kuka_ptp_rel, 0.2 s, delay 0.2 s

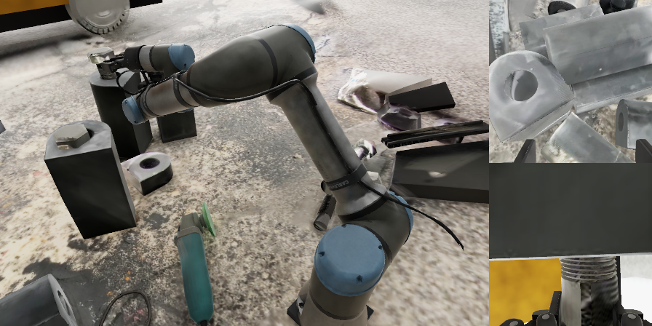R joints -87 -135 -73 18 111 -184, 912 -371 334, 89 42 -21, -42 91 0, 42. L joints -45 -55 -111 -86 73 41, 368 455 415, 44 0 -90, 2 -100 1, 88. Camera -113 -16 713, 57 -54 -63, -69 -72 0

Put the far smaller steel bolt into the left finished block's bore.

R: PTP_REL {A1 -0.05, A2 -0.06, A3 0.00, A4 0.03, A5 0.06, A6 -0.01}
R: GRIP(42.7)
